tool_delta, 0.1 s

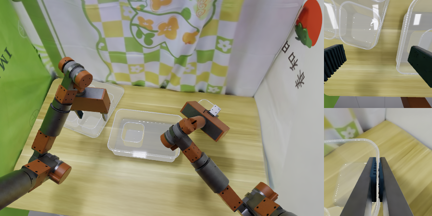R 201 823 464, 46 73 51, 72 4 -70, 2. L -262 812 463, 1 100 1, 99 -1 -12, 88. Camera 953, 0 85 52, 100 0 0

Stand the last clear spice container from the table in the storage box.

R457436447530499470498 L500500500500500500501
